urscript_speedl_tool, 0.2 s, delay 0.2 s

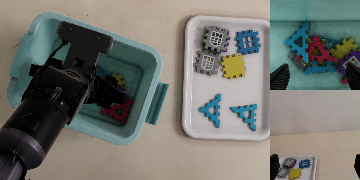R 381 504 -90, -7 12 99, 99 12 6, 100. L -52 660 52, 8 98 16, 95 -2 -30, 75. Camera 729, 7 100 5, 100 -7 0

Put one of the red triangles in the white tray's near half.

speedl(in_tool([0.000, 0.000, 0.000, 0.00, 0.00, 0.00]), a=5) # right
rq_move(0) # right
speedl(in_tool([-0.003, -0.001, 0.013, 0.00, 0.00, 0.00]), a=5) # left
rq_move(60) # left
